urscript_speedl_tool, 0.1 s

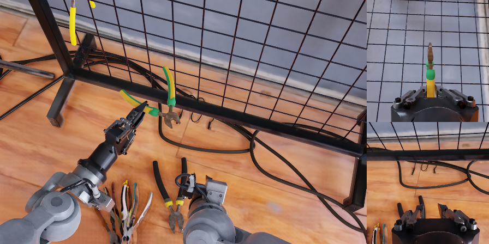R 41 1081 329, -2 78 62, 98 15 -16, 29. L -86 907 437, 56 0 83, 3 100 -3, 15. Camera 1254, 0 92 40, 100 0 0

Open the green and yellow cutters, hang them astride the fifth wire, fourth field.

speedl(in_tool([-0.101, -0.032, 0.081, -0.15, 0.00, -0.07]), a=5) # right
rq_move(177) # right
speedl(in_tool([-0.057, -0.122, 0.017, 0.05, -0.13, -0.44]), a=5) # left
rq_move(255) # left
